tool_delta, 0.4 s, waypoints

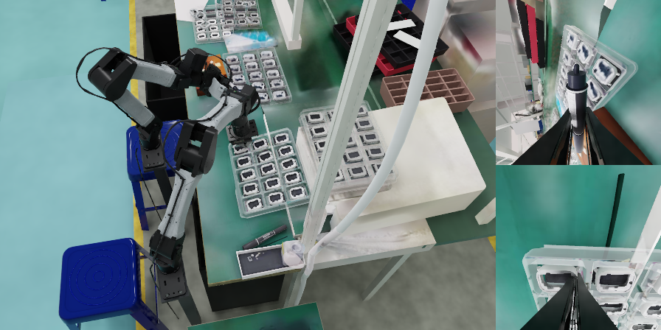R -7 1174 852, 14 99 3, 97 -14 21, 4. L -74 1101 1082, 72 56 41, -41 82 -40, 19. Camera 1204, 0 84 55, 100 0 0

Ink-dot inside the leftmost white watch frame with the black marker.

R499499507501499500496 L500500501500500500481
